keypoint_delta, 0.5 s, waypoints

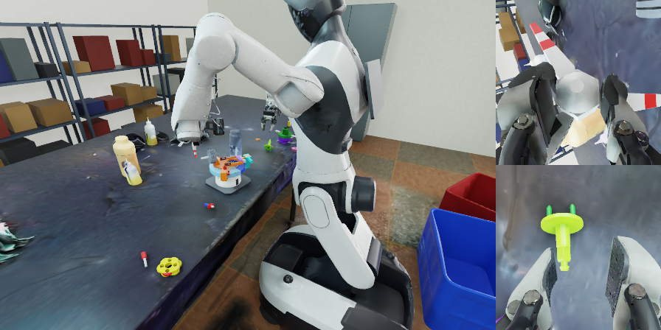R 118 549 1485, -20 87 -45, -95 -7 29, 40. L -221 411 1033, -5 51 86, 12 86 -50, 34. Camera 684, 0 47 88, 100 0 0

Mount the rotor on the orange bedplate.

R512547517521499499511505497 L493505498501473517503531483
